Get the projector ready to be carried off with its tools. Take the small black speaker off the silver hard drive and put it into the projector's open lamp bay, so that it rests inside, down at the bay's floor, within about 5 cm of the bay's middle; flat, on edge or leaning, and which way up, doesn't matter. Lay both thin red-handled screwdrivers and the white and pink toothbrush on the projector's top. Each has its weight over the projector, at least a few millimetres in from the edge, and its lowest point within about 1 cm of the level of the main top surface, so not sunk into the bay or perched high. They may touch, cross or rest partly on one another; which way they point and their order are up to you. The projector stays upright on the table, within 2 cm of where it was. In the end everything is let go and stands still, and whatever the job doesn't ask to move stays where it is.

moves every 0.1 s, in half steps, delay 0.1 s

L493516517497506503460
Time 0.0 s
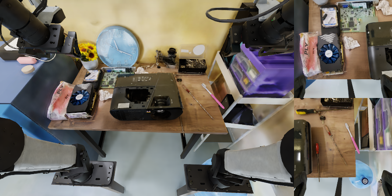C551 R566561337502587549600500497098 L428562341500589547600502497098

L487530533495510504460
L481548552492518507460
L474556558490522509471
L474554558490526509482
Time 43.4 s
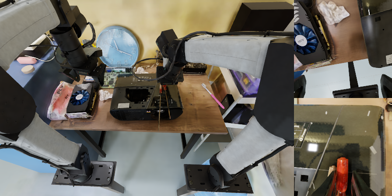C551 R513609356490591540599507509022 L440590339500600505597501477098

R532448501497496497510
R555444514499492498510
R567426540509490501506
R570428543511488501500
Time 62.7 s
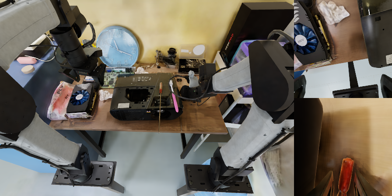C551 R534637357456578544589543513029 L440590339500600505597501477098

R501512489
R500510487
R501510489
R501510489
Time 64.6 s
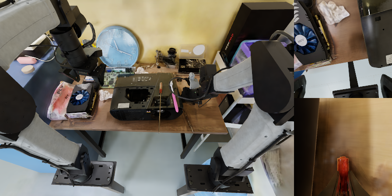C551 R535637351456581538589544510012 L440590339500600505597501477098

R525342534519500486490
R518356559531500490490
R512346557530500489490
R507344537519500488490
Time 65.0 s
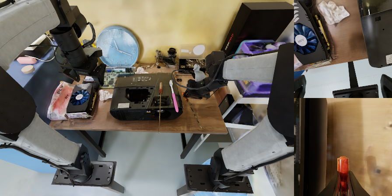C551 R538623349462586534592538507012 L440590339500600505597501477098

R506318538521500485490
R500346546528498489490
R466366538526500483490
R435382520515500474490
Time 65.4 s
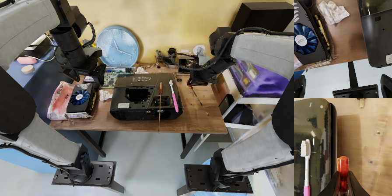C551 R539606351469589533595530507012 L440590339500600505597501477098

R416402518513504475490
R427428527516510478490
R444466522509514482490
R455476518508516485490
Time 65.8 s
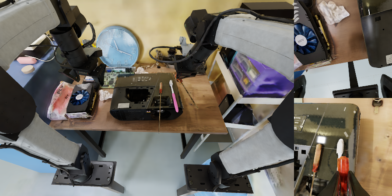C551 R525597350480593532598516512012 L440590339500600505597501477098

R472466523512514492490
R478468524514512498490
R481474525513510500490
R477480522513506502490
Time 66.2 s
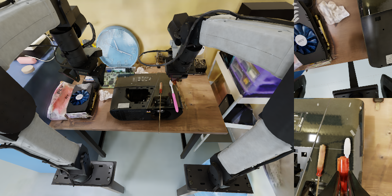C551 R520599350490595531599508509012 L440590339500600505597501477098

R477480522514504504490
R479478521512504505490
R480484517509504503490
R480488517509504503490
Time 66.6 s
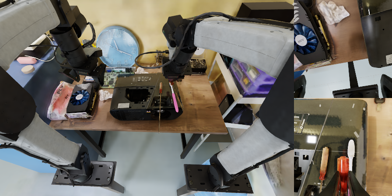C551 R518600351492595531600506508012 L440590339500600505597501477098

R478488517510504505490
R484484515510504505490
R487484512508504506490
R492484513508502506490
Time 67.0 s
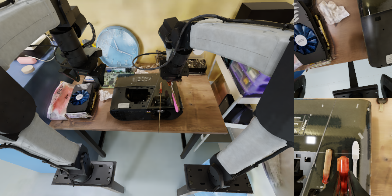C551 R516601351493594532600505507012 L440590339500600505597501477098

R492484513508502506490
R491484511508502506490
R491484511508502506490
R494486508506502505490
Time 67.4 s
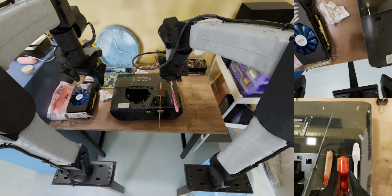C551 R516601352492594534600506507012 L440590339500600505597501477098

R495486506
R497488503
R497488503
R497488503
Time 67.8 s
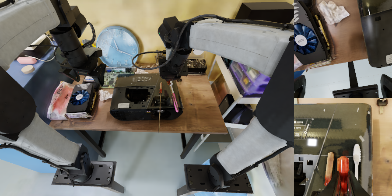C551 R516601352492594534600506506012 L440590339500600505597501477098

R497488503
R497488503
R497488503
R497488503
R499490503
R499490503
R499490503
R499492503
R499494503
hold
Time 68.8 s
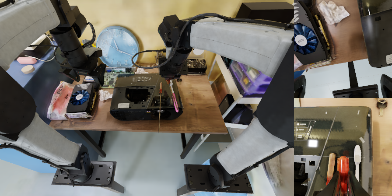C551 R515599353491593535600507506012 L440590339500600505597501477098

hold
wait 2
R500516494505502496490
R499528490511504495490
R504546478511508488490
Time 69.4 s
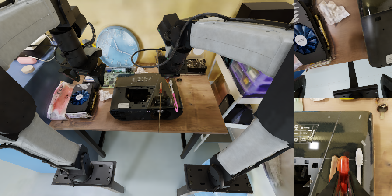C551 R514598354490591539599508507012 L440590339500600505597501477098

R514560471505512484490
R520556477502512485490
R522548483500510487490
R521542487499508490490
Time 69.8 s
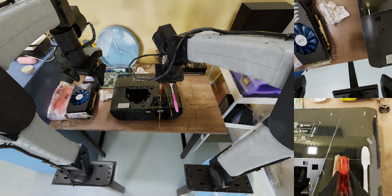C551 R512603352493589545600506505012 L440590339500600505597501477098

R519542486497506490490
R519544486495504491490
R517544486495504491490
R516544485493504492490
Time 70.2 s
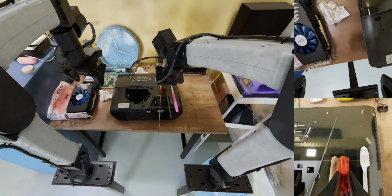C551 R513605352494588547600505503012 L440590339500600505597501477098

R516542485493502492490
R516538485493502492490
R514536485493502492490
R515532487493502492490
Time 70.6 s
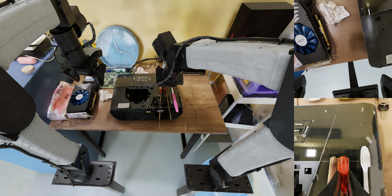C551 R513607352494588547600505503012 L440590339500600505597501477098

R515532487493502492490
R515532487493502492490
R515532487493502492490
R513526488494502494490
R508518493496502495490
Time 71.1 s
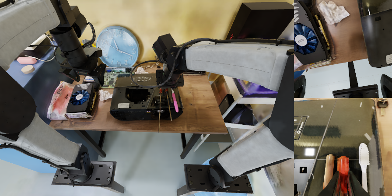C551 R514609351496589546600503503012 L440590339500600505597501477098

R505512496
R502508499
R501508497
R501508497
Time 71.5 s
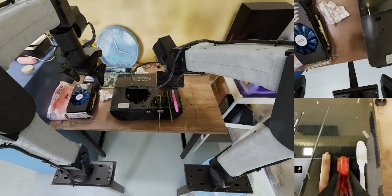C551 R515610351497589546600502502012 L440590339500600505597501477098

R501508497
R501508497
R499508498
R499508498
R501506497
R499506498
R499506498
R499506498
R499506498497500499514
R499506498497500499510
R499504498498500501508
R499496498
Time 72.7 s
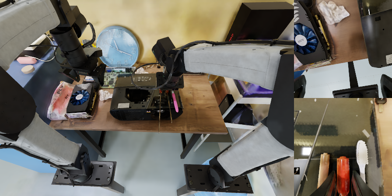C551 R515611351499589545600501501023 L440590339500600505597501477098

R499496498
hold
hold
hold
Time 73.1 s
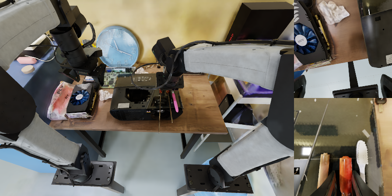C551 R515611351499589545600501501022 L440590339500600505597501477098

R500488500
R500478500
R500468500
R499456503
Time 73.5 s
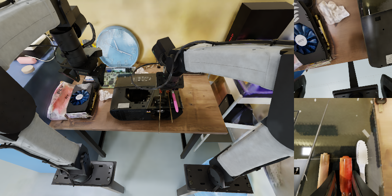C551 R515611350499590545600500501022 L440590339500600505597501477098

R496432508
R492408515508498506500
R489380518513500508540
R486364517517500507540
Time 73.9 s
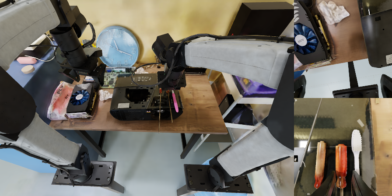C551 R516607347501592538600498502033 L440590339500600505597501477098

R489378512517500507540
R488392510519500509537
R491420511519500507526
R492436513517500507508
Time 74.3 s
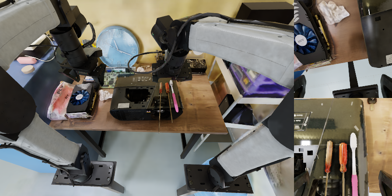C551 R516596347501592538600499502094 L440590339500600505597501477098

R493444513517500507500
R496446514516500505500
R496448514516500505500
R495448512516500505500
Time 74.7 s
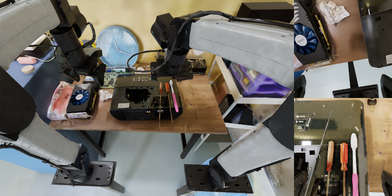C551 R515594347500592539600499502097 L440590339500600505597501477098

R497456509514500504500
R500472506509500501500
R502488506
hold
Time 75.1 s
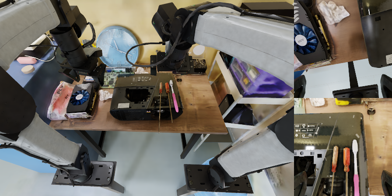C551 R514588348497589545600502502097 L440590339500600505597501477098

hold
hold
R500504500
R500504500
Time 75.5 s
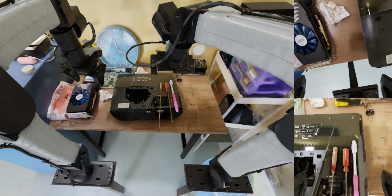C551 R515588348498589545600502502097 L440590339500600505597501477098

hold
hold
hold
hold
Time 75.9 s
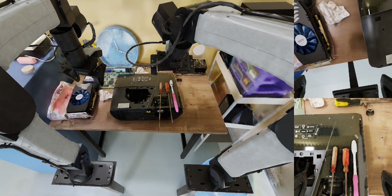C551 R515588348498589545600501502097 L440590339500600505597501477098

hold
hold
hold
hold
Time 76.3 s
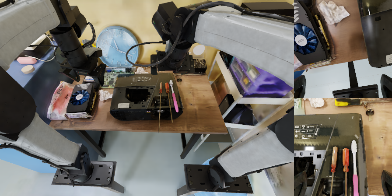C551 R515588348498589545600501502097 L440590339500600505597501477098

hold
hold
hold
hold
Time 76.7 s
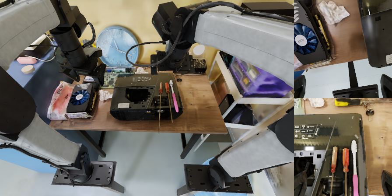C551 R515588348498589545600501502097 L440590339500600505597501477098

done
